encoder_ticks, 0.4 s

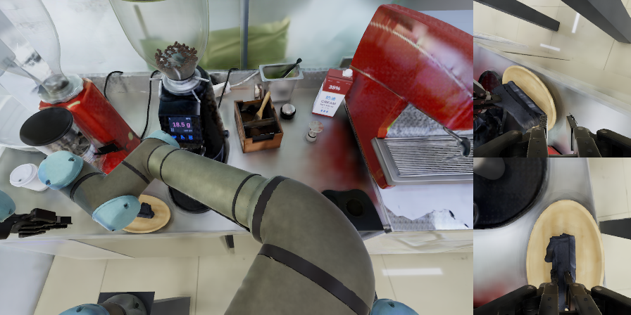R joints 146 -52 76 -116 -95 -24, 321 336 96, 9 -1 -100, -98 17 -9, 9. L joints 131 -92 131 -113 -128 28, 262 515 119, 21 -61 -77, -25 72 -64, 24. Camera 85 -5 784, 51 0 -86, -1 -100 -1
3704,1452,2909,724,966,1777,9,3534,1001,3544,765,596,2363,24

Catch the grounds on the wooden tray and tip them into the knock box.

3706,1471,2927,693,975,1779,0,3534,1001,3544,765,596,2363,24
